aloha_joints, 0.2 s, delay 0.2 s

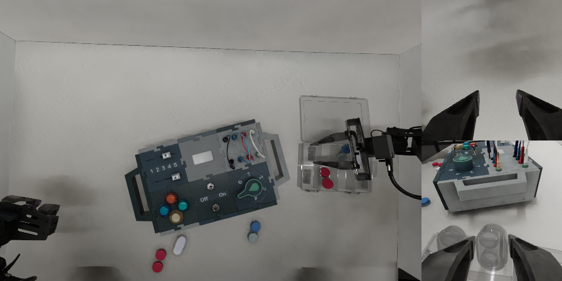R joints -23 51 -3 51 90 -141, 405 -277 64, -14 90 -41, 99 12 -7, 40. L joints 16 4 41 0 45 -150, 280 379 113, 0 1 -100, 26 97 1, 39. Camera 420 9 631, 3 -2 -100, 1 -100 2
[0.276, 0.066, 0.720, 0.002, 0.778, -2.613, 0.57, -0.405, 0.885, -0.053, 0.890, 1.566, -2.468, 0.58]

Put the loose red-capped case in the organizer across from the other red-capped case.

[0.276, 0.066, 0.720, 0.002, 0.778, -2.613, 0.58, -0.404, 0.900, -0.052, 0.888, 1.559, -2.470, 0.80]
